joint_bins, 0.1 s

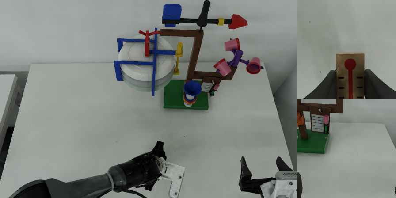R joints -4 14 -14 9 23 -10, 190 -296 212, 94 -2 -34, -1 -100 2, 87. L joints -61 103 -66 14 40 37, 229 -24 69, 31 -15 -94, -90 28 -34, 23. Camera -12 5 912, 50 0 -87, 0 -100 0

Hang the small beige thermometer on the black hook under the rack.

128 128 128 128 128 128 255 129 130 126 140 129 131 36
